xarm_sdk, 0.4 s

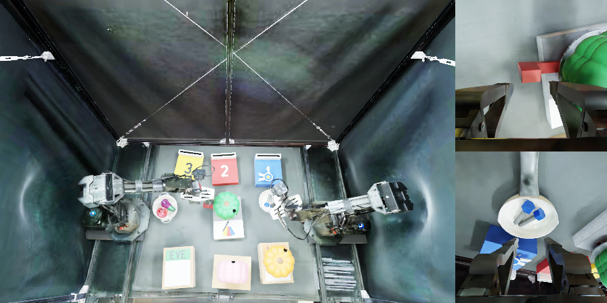R 71 -230 107, 44 24 -87, -49 87 0, 34. L 69 106 99, -2 -23 -97, -7 -97 23, 40. Camera -227 4 1244, 44 0 -90, 1 -100 1
right.set_servo_cartesian([70.9, -229.6, 106.5, -179.7, 29.8, -150.6])
right.set_gripper_position(453)
left.set_servo_cartesian([69.2, 105.5, 99.1, 166.8, 0.2, -4.3])
left.set_gripper_position(528)

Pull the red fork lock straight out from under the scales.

right.set_servo_cartesian([70.9, -229.7, 106.4, -179.7, 29.8, -150.6])
right.set_gripper_position(451)
left.set_servo_cartesian([69.0, 102.3, 82.9, 166.5, 0.2, -4.5])
left.set_gripper_position(529)
